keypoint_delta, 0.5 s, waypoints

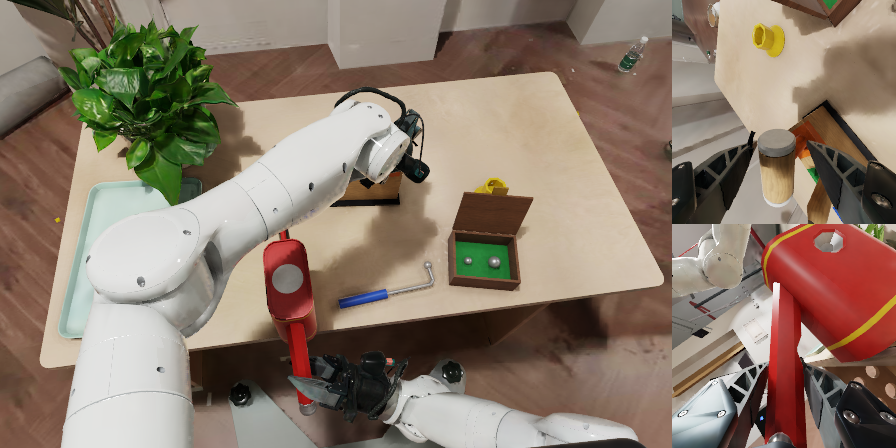R -66 785 140, -90 -40 18, -13 63 76, 33. L 116 663 520, 31 79 52, -55 60 -58, 59. Camera 817, 0 88 48, 100 0 0

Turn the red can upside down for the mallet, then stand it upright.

R500500500495521525504479475 L461451457504500499494490512
